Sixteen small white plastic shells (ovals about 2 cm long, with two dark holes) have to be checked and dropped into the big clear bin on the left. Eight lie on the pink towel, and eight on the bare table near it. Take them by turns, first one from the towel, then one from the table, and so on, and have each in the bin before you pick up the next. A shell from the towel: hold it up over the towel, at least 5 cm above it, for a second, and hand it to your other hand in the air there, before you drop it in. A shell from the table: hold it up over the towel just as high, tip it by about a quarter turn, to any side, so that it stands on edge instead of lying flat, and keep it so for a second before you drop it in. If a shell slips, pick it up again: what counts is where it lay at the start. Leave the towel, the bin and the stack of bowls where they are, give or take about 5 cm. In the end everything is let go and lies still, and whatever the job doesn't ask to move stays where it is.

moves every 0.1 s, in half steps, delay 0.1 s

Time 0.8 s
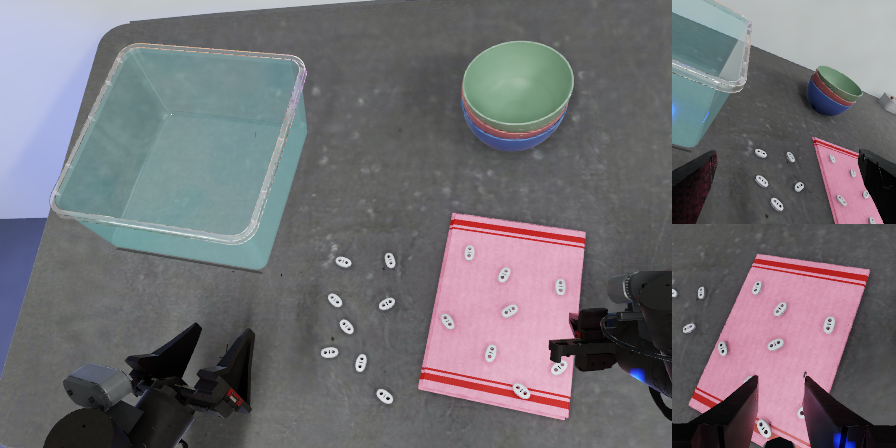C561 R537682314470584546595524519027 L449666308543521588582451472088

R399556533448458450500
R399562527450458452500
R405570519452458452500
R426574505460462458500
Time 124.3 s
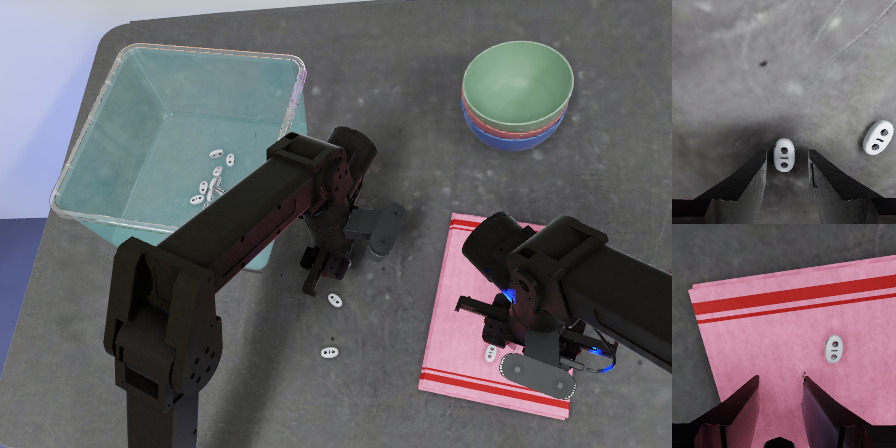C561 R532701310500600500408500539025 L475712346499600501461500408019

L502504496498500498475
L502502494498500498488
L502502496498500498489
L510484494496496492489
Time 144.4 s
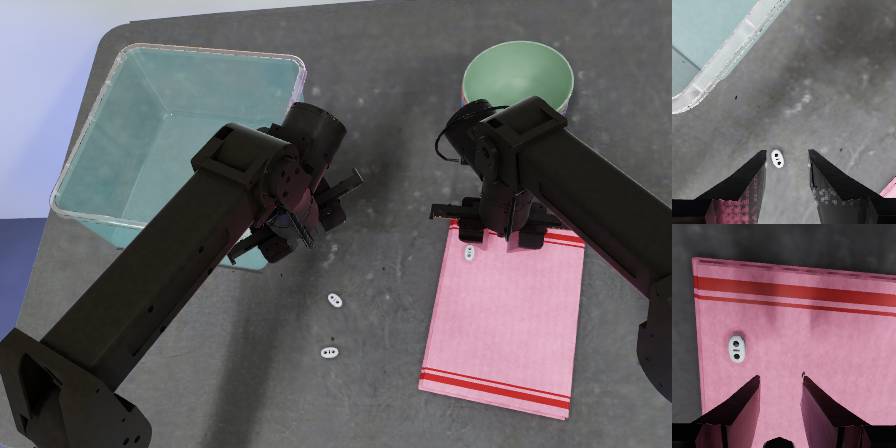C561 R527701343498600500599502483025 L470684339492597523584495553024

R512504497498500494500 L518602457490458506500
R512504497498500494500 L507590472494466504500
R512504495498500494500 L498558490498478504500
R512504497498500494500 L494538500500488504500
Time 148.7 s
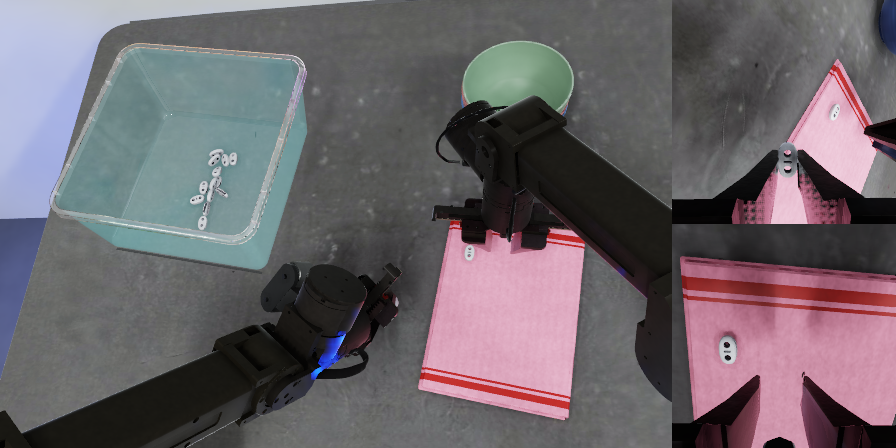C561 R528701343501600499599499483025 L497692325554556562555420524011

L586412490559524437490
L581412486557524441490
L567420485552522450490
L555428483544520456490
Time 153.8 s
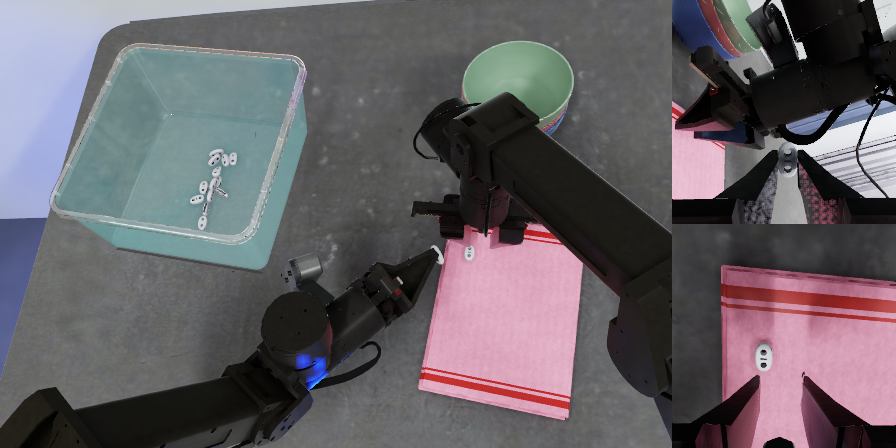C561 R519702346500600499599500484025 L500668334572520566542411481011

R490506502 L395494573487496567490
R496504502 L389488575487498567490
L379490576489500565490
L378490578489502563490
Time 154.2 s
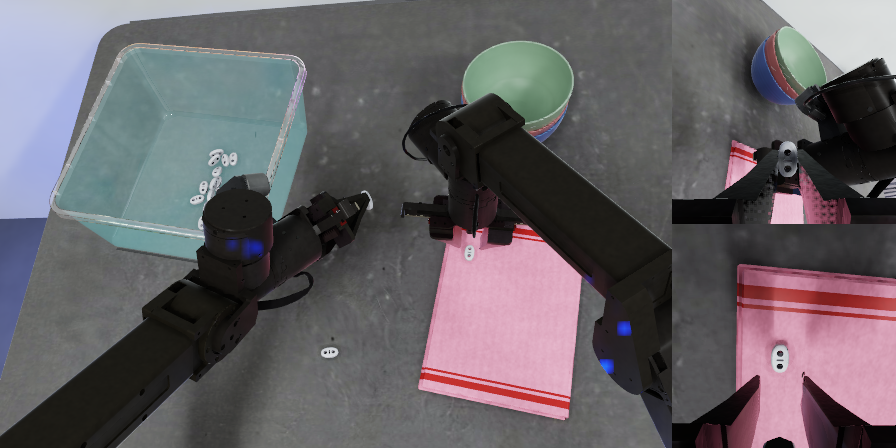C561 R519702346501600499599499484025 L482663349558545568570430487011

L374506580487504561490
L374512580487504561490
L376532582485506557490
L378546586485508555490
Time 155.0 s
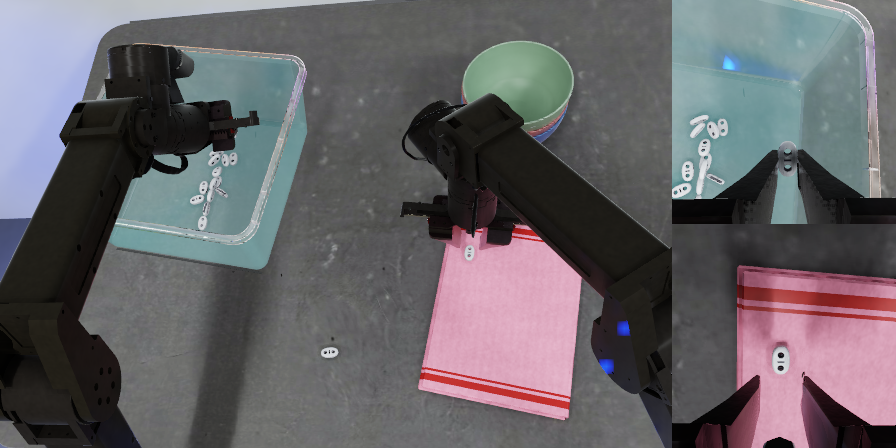C561 R519703346501600499599499483025 L436680387518583553598488485011

L433616565483516531490
L451618558485514523490
L476588539491508512490
L491560522494504506490
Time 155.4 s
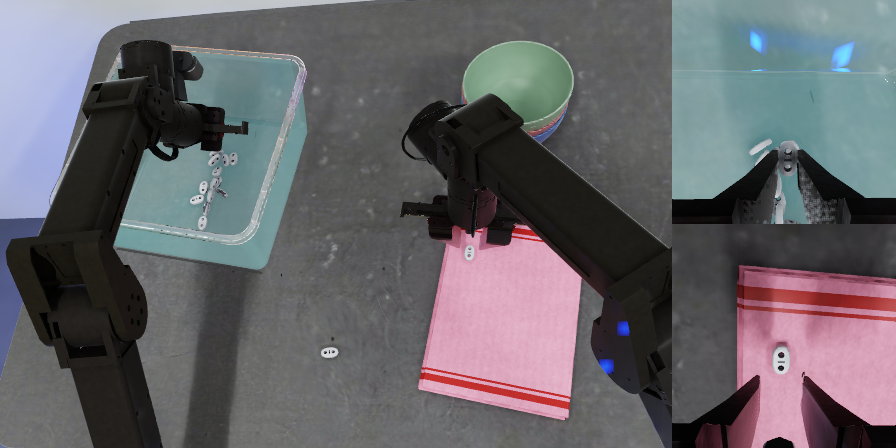C561 R519703346501600499599499483025 L428700396511589544597499477011

L497524512500500502514
L498508508502500502514
L500504502500498500511
hold
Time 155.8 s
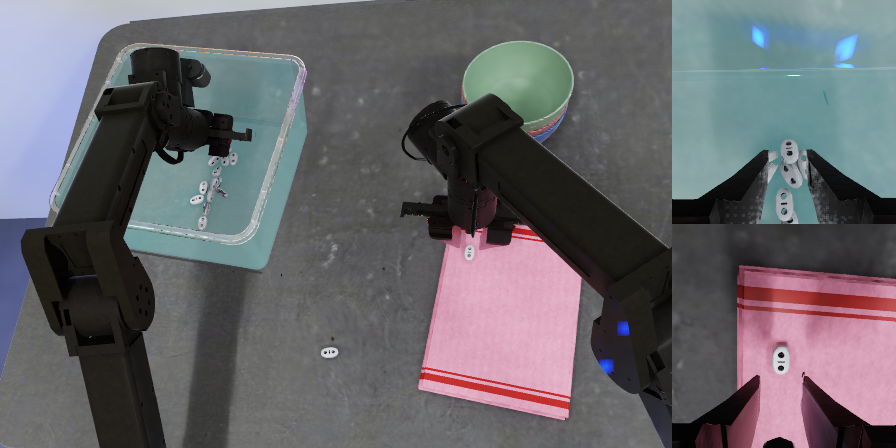C561 R519703346501600499599499483025 L428701398511588545597500477023

hold
hold
hold
hold
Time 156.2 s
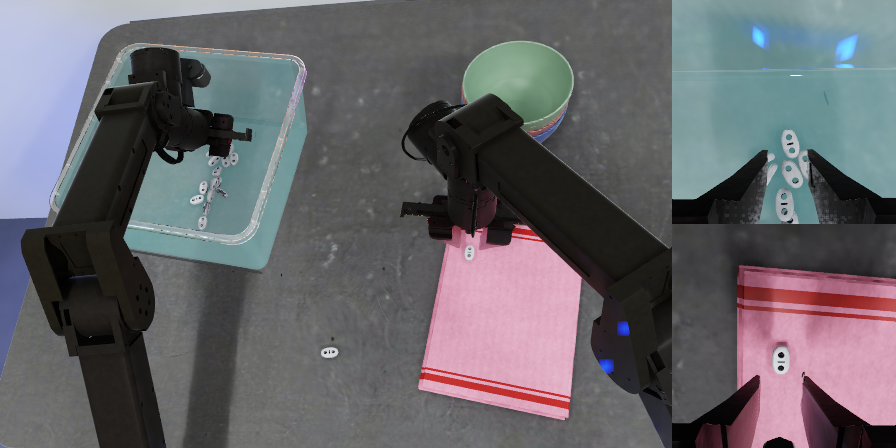C561 R519703346501600499599499483025 L428701398511588545597500477023

hold
hold
hold
hold
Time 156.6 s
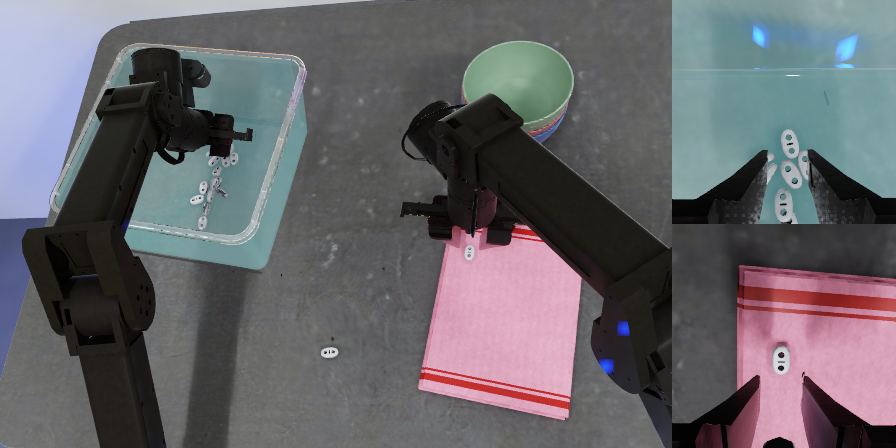C561 R519703346501600499599499483025 L428702398510589545597500478023

R500512500 L500500500500500500495
R498524498 L500500500500500500495
R498534498 L500484492
R498534502 L499468484
R498524504 L512426461500504494500
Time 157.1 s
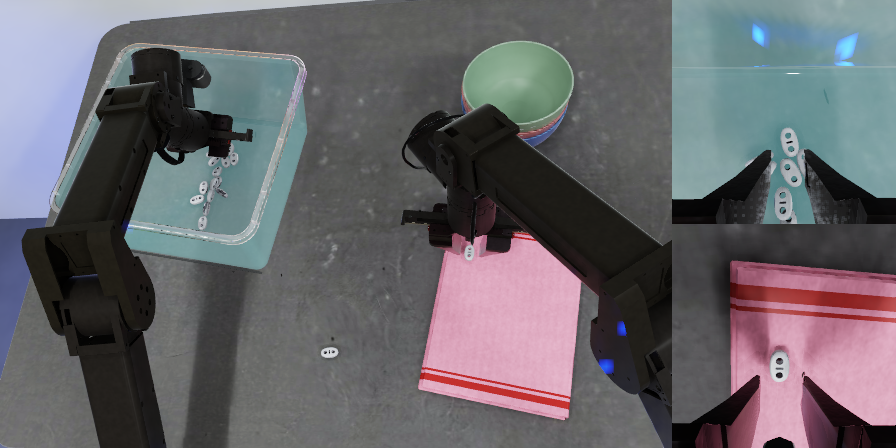C561 R519708345501600498599498483025 L428701396511589544597499478019

R498514504 L525390445501506488500
R500508502502502500475 L553378427503510478500
R500506500502502500475 L570386419503512472500
R502504500500500500487 L586402410503514470500
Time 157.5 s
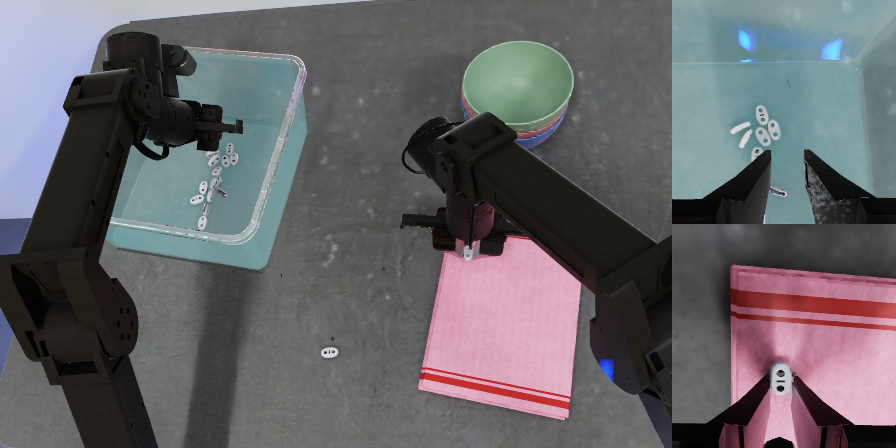C561 R518710346501600500598499482011 L437678382524586545595488472019

R504502500500500500490 L592410408503512470500
R502486498502494500490 L602430403503512470500
R500468498504488500490 L607446401503514470500
R500450492518460499490 L614470403501516470500
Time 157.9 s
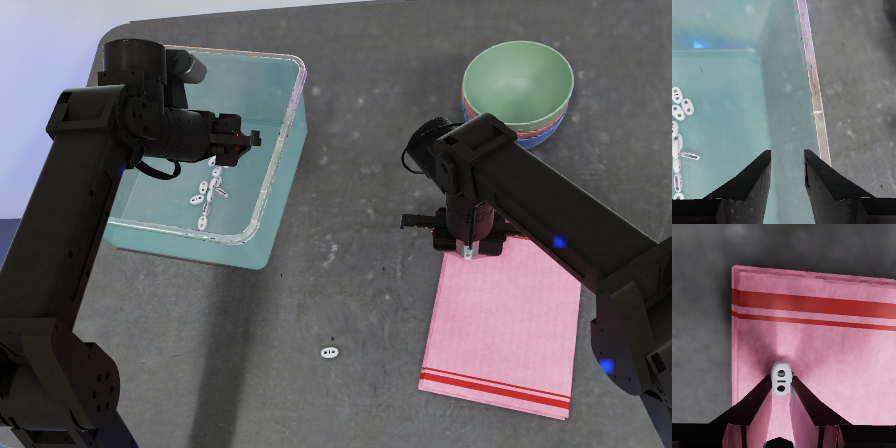C561 R518708346501600500599499485011 L454668366540581542590473466019

R495440486532434500490 L618484406499516472500
R491448482544414500490 L620504408495516474500
R491458484548408502490 L620512410493518474500
R497466482552408504490 L618516414491518474500
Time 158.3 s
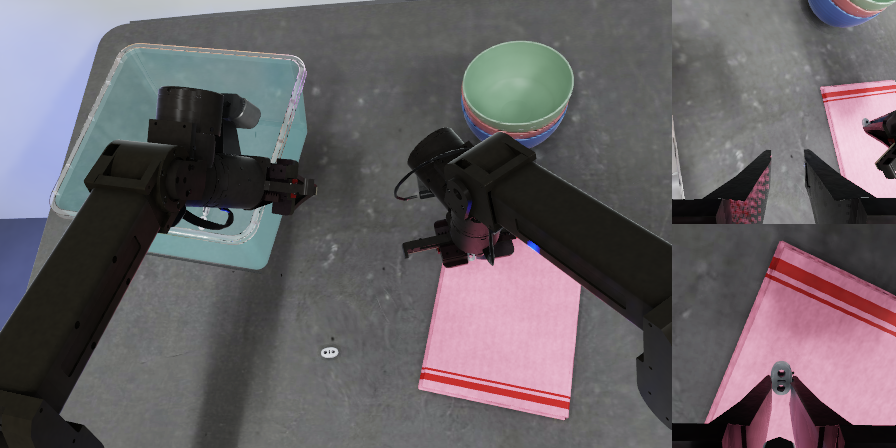C561 R519699339495597523593496537011 L479671345558575531579456457019

R497464480556408505490 L620516416493516474500
R493458482560410509490 L620516418495514474500
R487452481561410513490 L618516422497514474500
R483448479561412515490 L603516443499510476500
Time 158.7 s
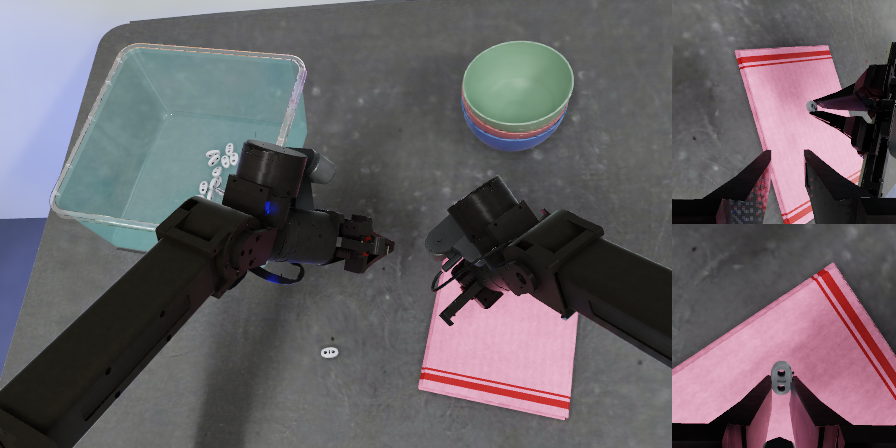C561 R520694333476587543566482573011 L499676330569569520569445453019

R483446479561414517490 L590516464499508480500
R483452481555424513490 L563512487501502488500
R483456483549432512490 L540512498502500494500
R485466487536452508490 L516502507
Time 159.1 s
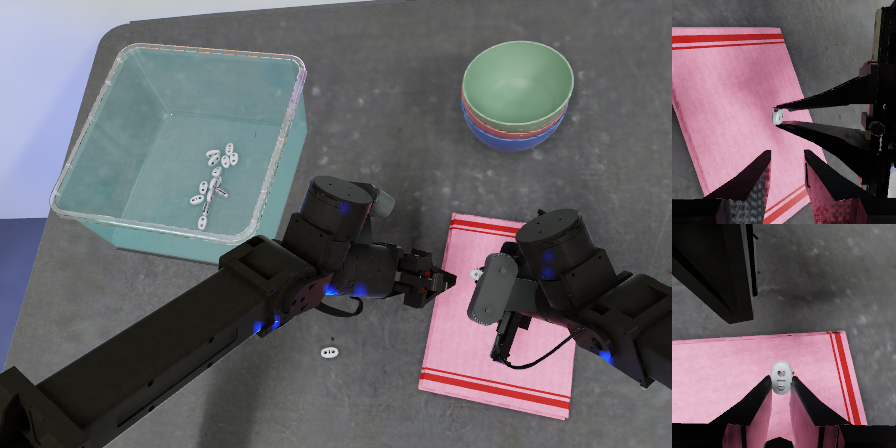C561 R519688329447569550528459587011 L512681325575564516563439452019

R487474489526466509490 L506498506
R490480494516480507490 L500492504
R492484498508488506490 L500492502
R492486498504494504490 L500492502
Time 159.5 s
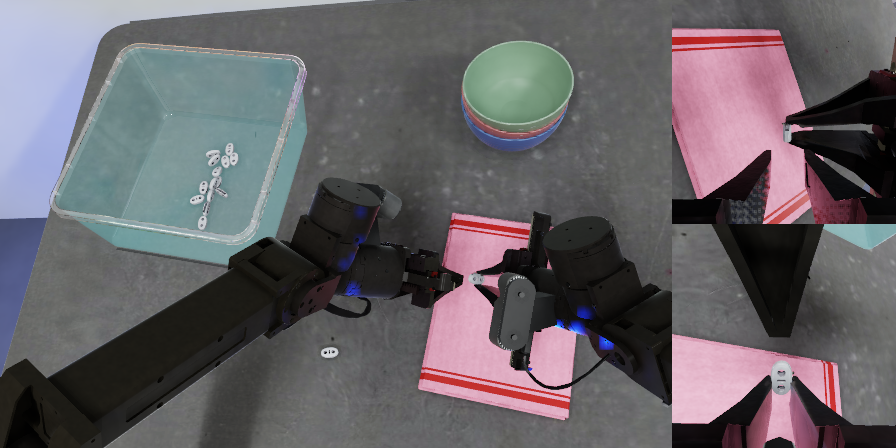C561 R519687328441564549520453586011 L512681325575564517563438452019

R492488498504496506490 L500494502
R494488498504496506490 L500494502
R494488498504496506490 L500492502
R494488498502496504490 L500492504
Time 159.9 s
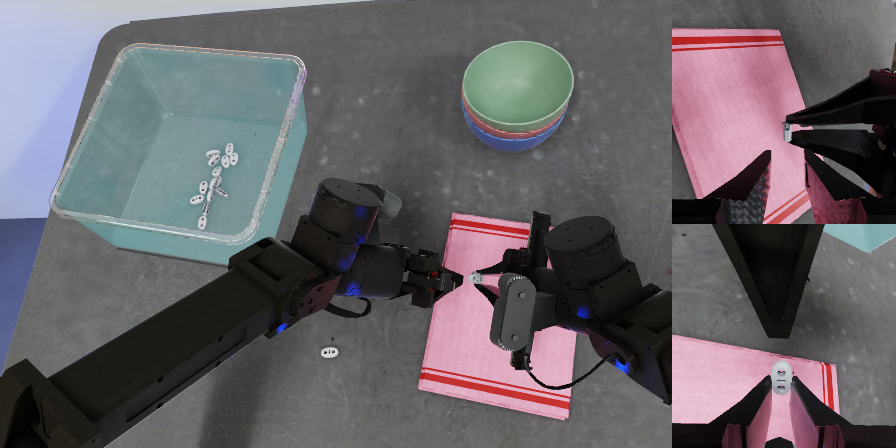C561 R519687328441564549520452586011 L513681325575564517563438452019

R492488498502496504490 L500494502
R492488498502496504490 L500492502
R494488498504496506490 L500492502
R494488498504496506490 L500492502
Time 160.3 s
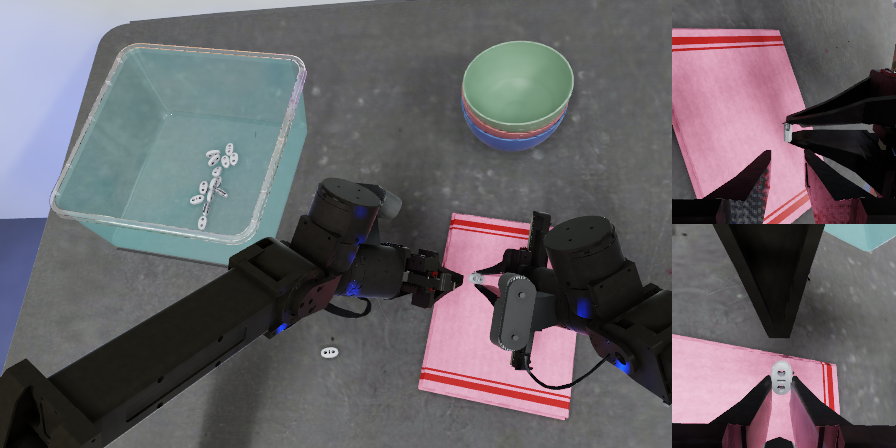C561 R519687328441564549520453586011 L513681325575564517563438452019

R492488498504496506490 L500492502
R492488498502496504490 L500492502
R494488498502496504490 L500494502
R494488498502496504490 L500494502
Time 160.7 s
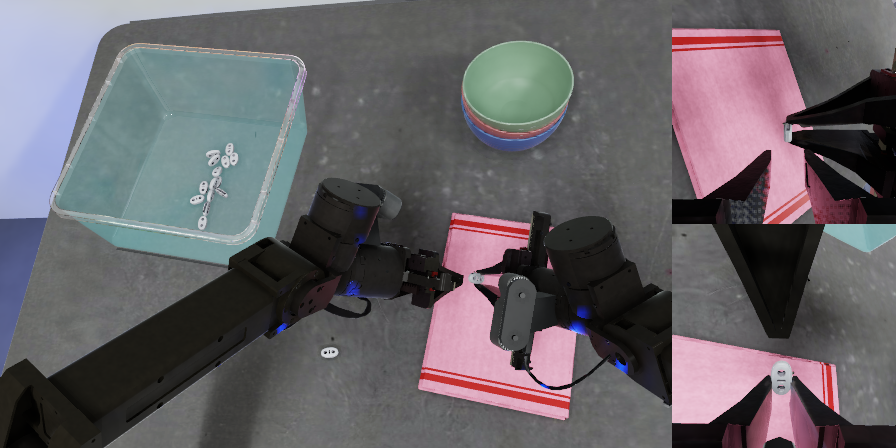C561 R519687328441564549520453586011 L513681325575564517563439452019

R494488498502496506490 L500494502
R492488498504496506490 L500494502
R492488498504496506490 L500496502
R492488498504496506490 L500496500
R494490498502496504490 L498494502
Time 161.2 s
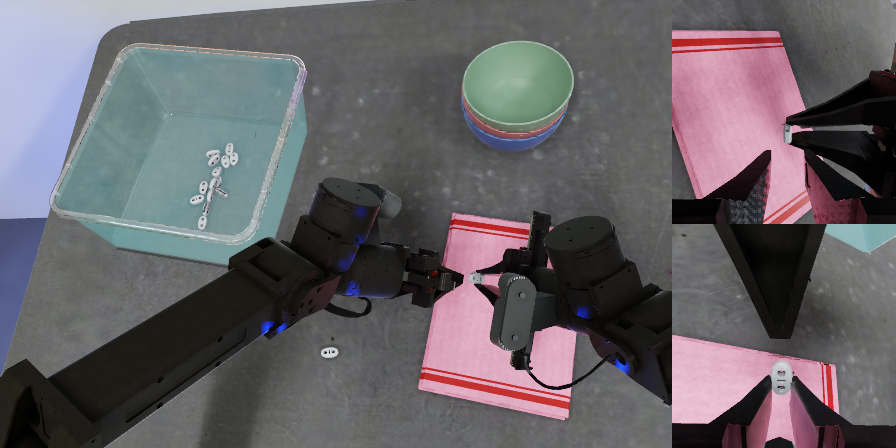C561 R519686328441564549520452586011 L513681325575564517563439452019

R494488498502496504490 L498494502
R494490498502496504490 L498496502
R492488498502496506490 L500496500
R492488498504496506490 L500494500
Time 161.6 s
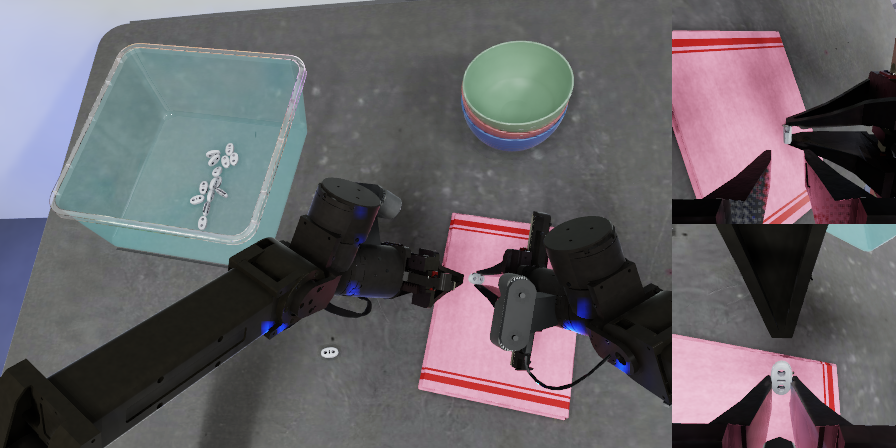C561 R519687328441564549520453586011 L513681325575564517563439452019

R492488498504496506490 L498496502
R492488498502496506490 L498496502
R494488498502496504490 L500494500
R494488498502496504490 L500494500
R494488498502496504490 L498496502
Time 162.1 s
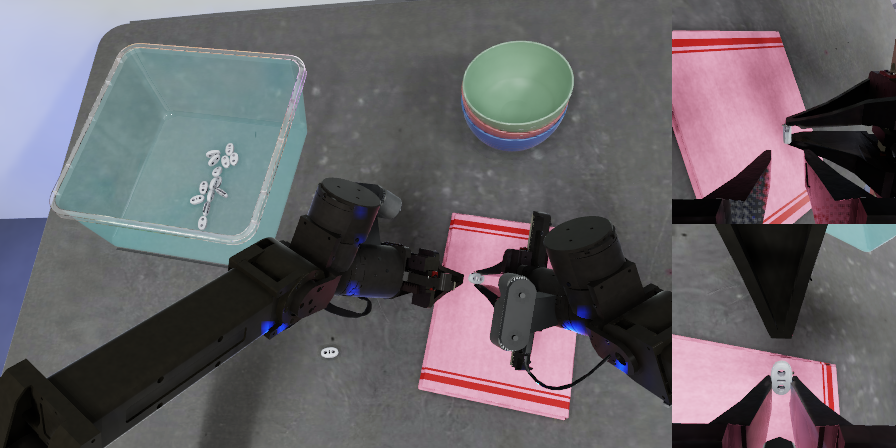C561 R519687328441564549520453586011 L513681325575564517563439452019

R492488498502496506490 L498496502
R492488498504496506490 L500494502
R492488498504496506490 L508502504502502496500
R492488498504496506490 L516510505500504494500
R494490498502496504490 L522516505500504494500
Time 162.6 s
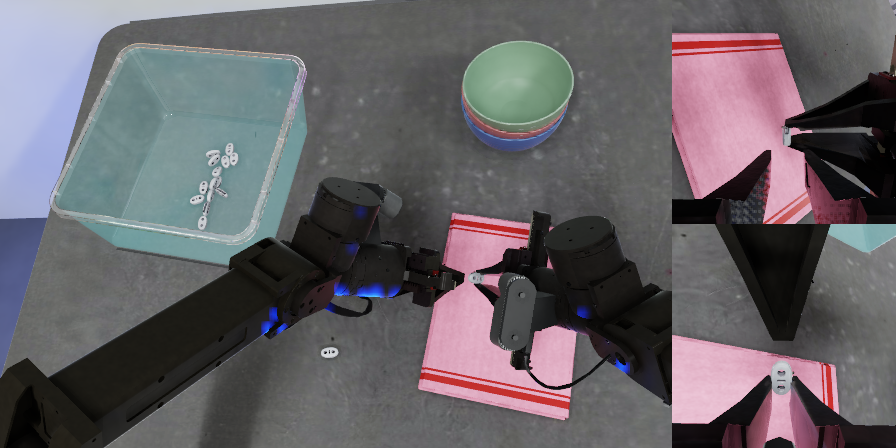C561 R519686328441564549520452586011 L514682326576562517562438451019

R494490498502496504490 L524518503
R494490498502496504490 L520510501
R494488498502496504490 L514508501
R492488498502496504490 L508502504500500498481
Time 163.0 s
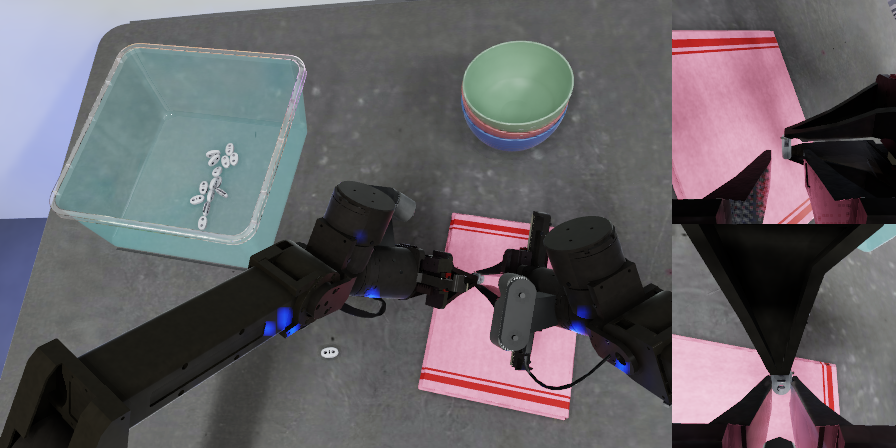C561 R519687328441564549520453586011 L517685326577562515560437451019

R492488498502496506490 L504500504500500500481
R494488498504496506490 L502498502500500500493
R492488498504496506490 L502496500500502498495
R492488498504496506490 L502496500500502498495
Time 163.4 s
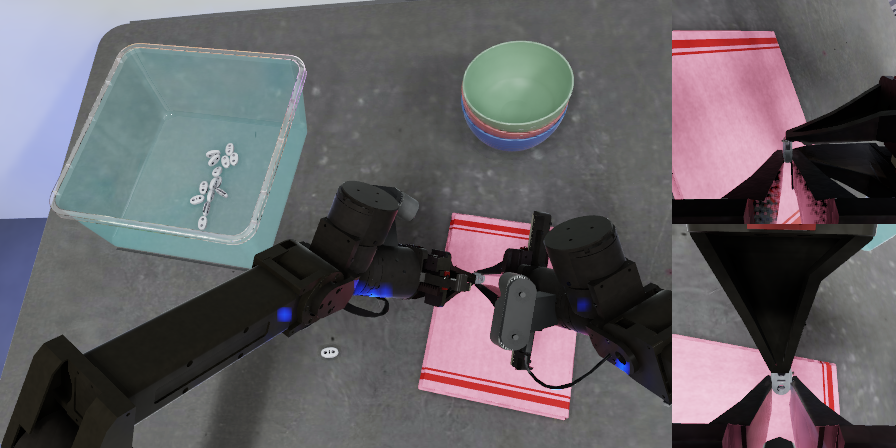C561 R519687328441564549520453586011 L517685326577562516561437451005

R492488498504496506490 L502496500500502498495
R492488498502496506490 L502498500
R492488498502496504490
R492488498502496504490
R492488498502496506490
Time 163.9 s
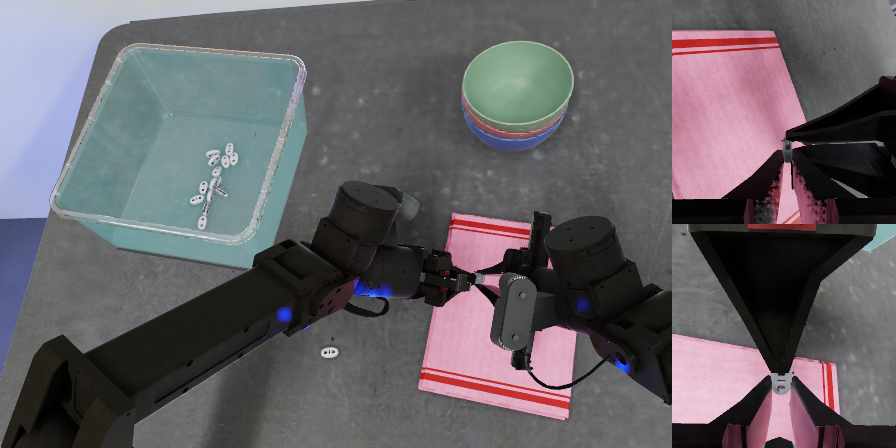C561 R519687328441564549520453586011 L518685326577562515560437451005

R492488498504496506490
R492488498504496506490
R492488498504496506490
R492486498504496506490
R492488498504496506490
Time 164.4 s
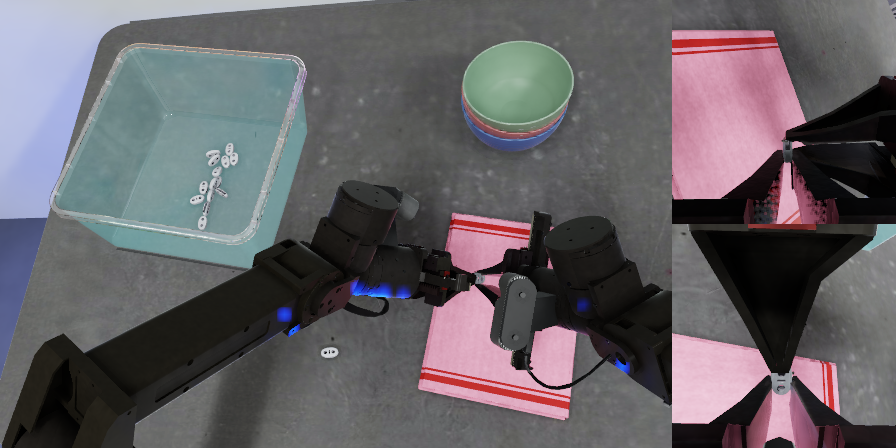C561 R519687328441564549520452586011 L518685326577562515560437451005

R492488498502496504490
R492488498502496504490
R492490498502496504490
R492490498502496504490
R492488498502496504490
R492490498502496504490
R492490498502496504490
R492490498502496504490
R492490498502496504490
R492490498502496504490
R492490498502496504490
R492490498502496504490
R492490498502496504490
R492492498500496504490
R492492498500496504490
R492494496500496504490
R492494496500496504516
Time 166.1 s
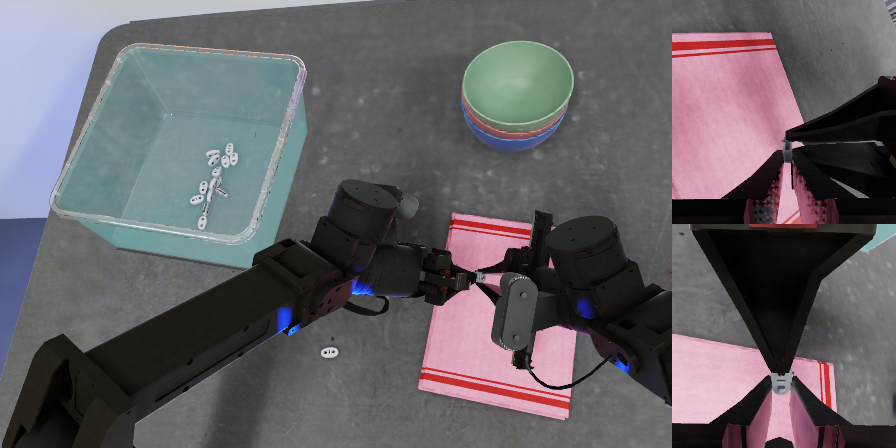C561 R519686328441564550520452585012 L518685327578561515559436451005

R492494496500496504516
R494494498500496504512
R508506504 L496502502
R514510505500506494500 L496502502
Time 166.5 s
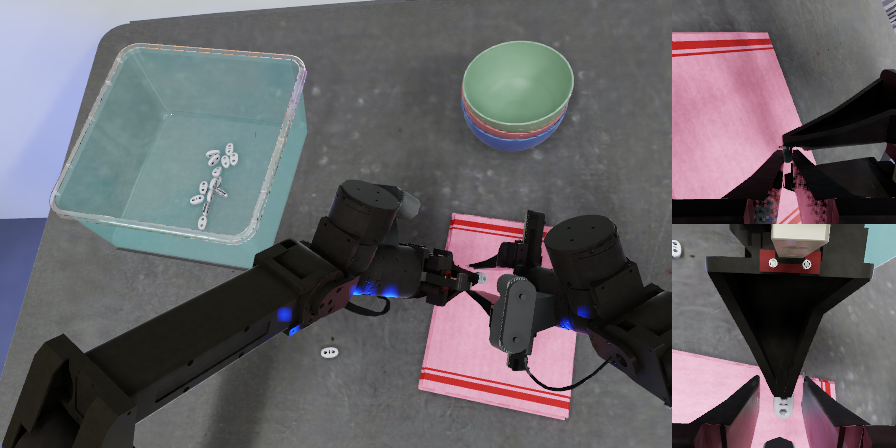C561 R516684327436561547518452586025 L518684326578561514559436451005

R514510505500506494500 L494502502
R514510507498506494500 L494504502
R514512505498508494500 L480494503502498504495
R514514505498508494500 L464484506502496504495
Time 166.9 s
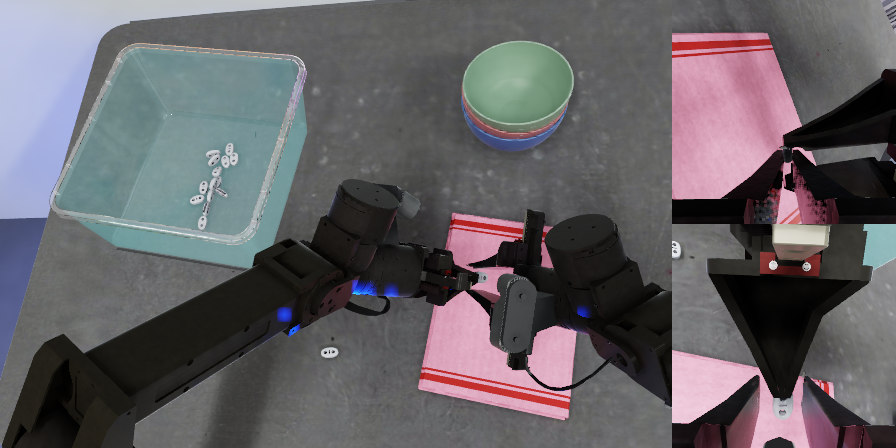C561 R516683327436560547518451586025 L518684326578561515559436451005

R528504497498510494500 L427470527505492512495
R542496490496512494500 L398462547507488518495
R583490470488528499500 L377460568511484524495
R614490455480542501500 L373464574511484525495
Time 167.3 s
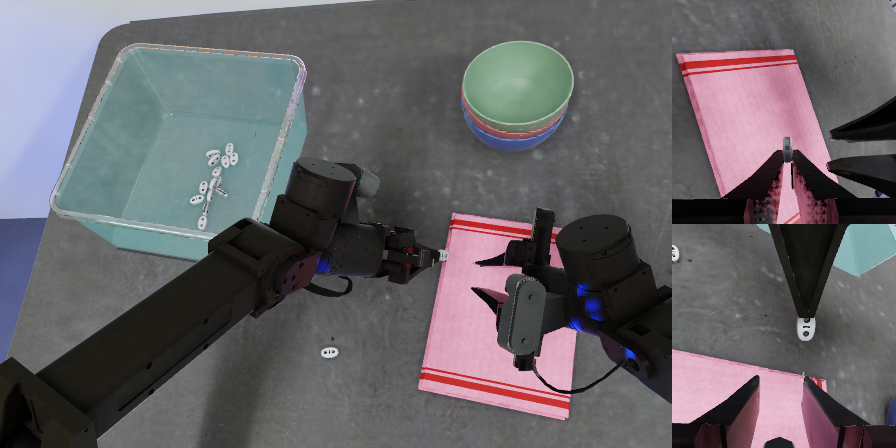C561 R521679324437559550522452585025 L502676335572565524567442453005

R635492444476556507500 L371470576511482527495
R645498439474562509500 L371470576511482527495
R647500439474568509500 L373474576511482527495
R643496439476570509500 L376476578511482527495
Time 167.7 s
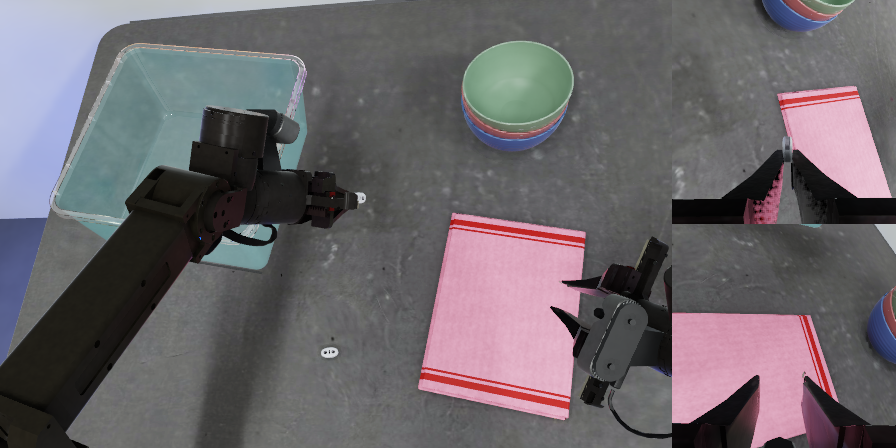C561 R545673314450559563553463576025 L478668352558572538580457459005

R626508446478564507500 L376486580509484530495
R608518451480558505500 L376496584505484530495
R573534467482540501500 L378522586500486532495
R545540480488526499500 L382540586496486532495
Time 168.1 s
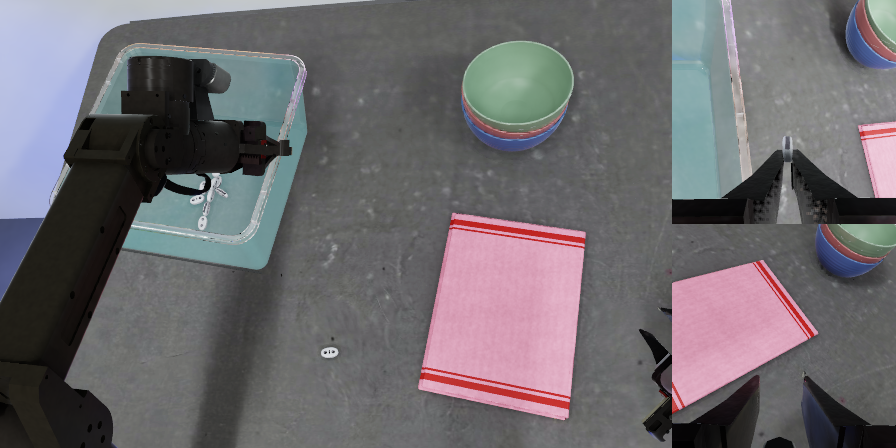C561 R562672305467561572576473559025 L456665370541577549590474466005

R526536491492514496500 L390568581492488532495
R520520495494512496500 L398582577490490533495
R518512499496510494500 L409602572489492531495
R518510499496510494500 L417612568489492527495
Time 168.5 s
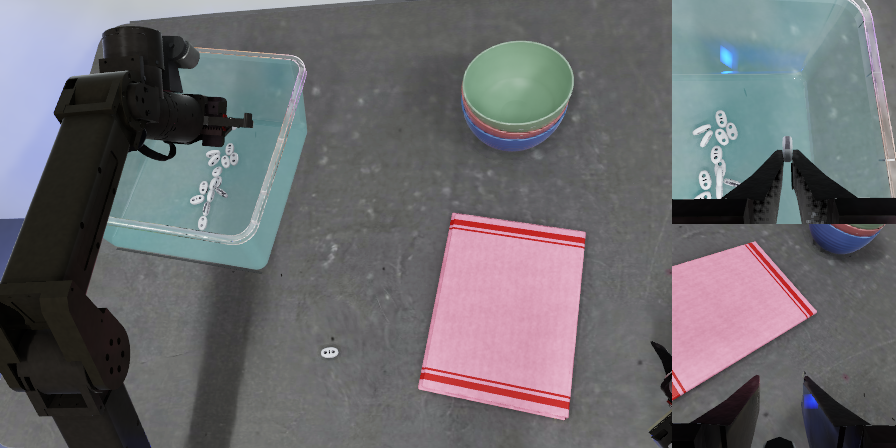C561 R564675304468563571578474557025 L435681388520586547596492475005

R518510499496508494500 L437614559491494520495
R518510499496508494500 L453610554495496516495
R516510499496508496500 L476582537496498510495
R514510497496508496500 L489556525498498506495
